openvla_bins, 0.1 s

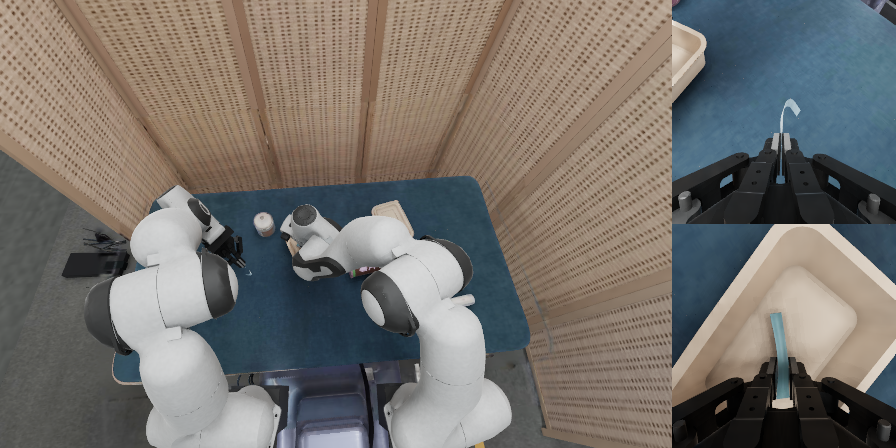R -101 91 1173, -4 36 93, 44 -83 33, 10. L -331 134 1070, 46 68 57, -59 71 -38, 2. Camera 1108, 0 -47 -88

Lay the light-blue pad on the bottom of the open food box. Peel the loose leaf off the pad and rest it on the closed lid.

128 128 128 128 128 128 1 128 128 128 128 128 128 0
